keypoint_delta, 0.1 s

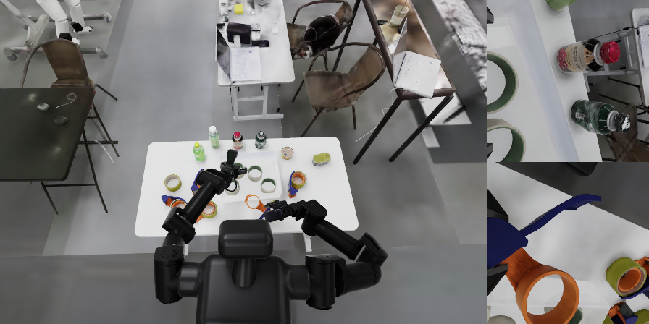R 106 1352 472, -53 82 22, -26 -41 88, 44. L -64 1363 743, 22 68 70, 96 0 -29, 106. Camera 1474, -2 87 49, 100 2 0

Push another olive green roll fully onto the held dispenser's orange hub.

R500500500489482538511518462 L469486493494503499502504495
